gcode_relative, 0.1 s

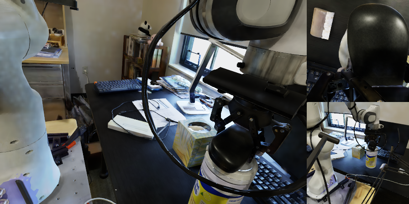R 413 -206 224, 1 1 -100, -20 98 1, 72. Camera 85 -369 455, 48 77 -43, 87 -47 14

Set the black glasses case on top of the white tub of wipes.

G91 G1 X0.0 Y0.0 Z0.0 A0.0 B-0.4 C0.1 S88.4
